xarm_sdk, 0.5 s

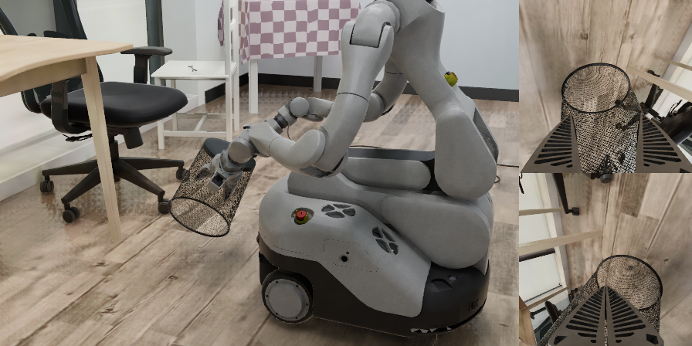R 577 -192 316, 62 52 -59, -63 -12 -76, 0. L 532 20 317, 58 -46 -67, 80 16 58, 107. Camera -302 1663 1040, 35 -87 -34, -93 -38 0
right.set_servo_cartesian([577.3, -191.5, 316.0, -127.6, 15.1, -61.0])
right.set_gripper_position(0)
left.set_servo_cartesian([532.5, 19.8, 317.1, 138.9, 27.5, 79.3])
left.set_gripper_position(761)

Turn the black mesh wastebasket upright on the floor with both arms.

right.set_servo_cartesian([574.1, -164.0, 346.2, -122.6, 15.8, -56.5])
left.set_servo_cartesian([522.0, 33.2, 351.6, 123.2, 25.1, 67.4])
left.set_gripper_position(729)
